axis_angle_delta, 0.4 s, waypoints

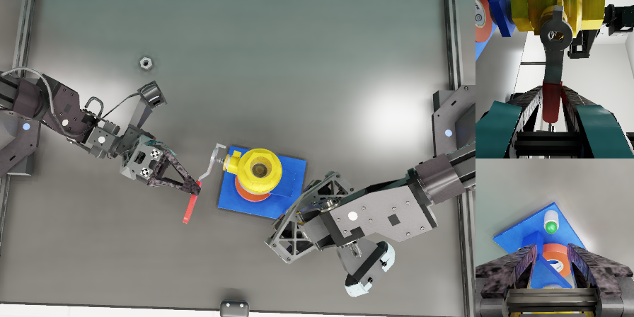R -155 -104 88, 10 10 -99, -74 67 0, 34. L -121 69 133, -44 -90 -9, -9 -6 99, 19. Camera -194 5 811, 18 -1 -98, 3 -100 1

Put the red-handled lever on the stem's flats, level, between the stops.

right position: 0.0 0.0 0.0; gripper: 3.3
left position: -0.2 -0.1 0.0; rotation: 0.25 0.96 0.13 4.4; gripper: 0.7
